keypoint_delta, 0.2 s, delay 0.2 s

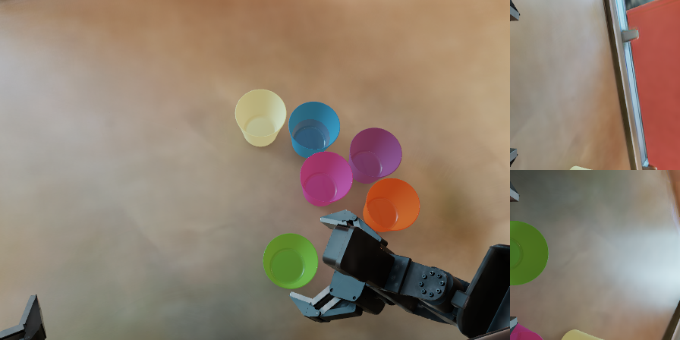R 69 740 82, -66 70 28, 40 0 92, 100. L -296 620 33, 1 58 82, 100 4 -4, 107. Camera 869, 0 96 27, 100 0 0

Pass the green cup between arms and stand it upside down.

R491515503506502494491501490
